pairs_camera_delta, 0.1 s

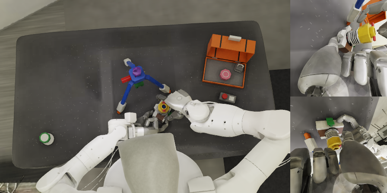R 87 52 1494, -28 26 92, 33 93 -17, 72, tips -57 -56 199, -55 -139 198, -23 -77 97, -4 -81 91, 15 -88 82. L 59 85 1536, 49 -71 50, 86 49 -14, 59, tips -51 65 200, -50 137 199, -21 75 100, -1 76 94, 18 83 84. Camera 1538, 0 -24 -97

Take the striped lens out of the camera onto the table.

R: position x=+0 y=+2 z=+3 rotation rx=-2.0 ry=+0.0 rz=+6.1 grip=+3 index index_x=+0 index_y=+0 index_z=+0 | L: position x=+0 y=+0 z=+0 rotation rx=-0.1 ry=+0.0 rz=+0.1 grip=-16 thumb thumb_x=+0 thumb_y=+0 thumb_z=+0 index index_x=+0 index_y=-1 index_z=+0 middle middle_x=+0 middle_y=+0 middle_z=+0 ring ring_x=+0 ring_y=+0 ring_z=+0
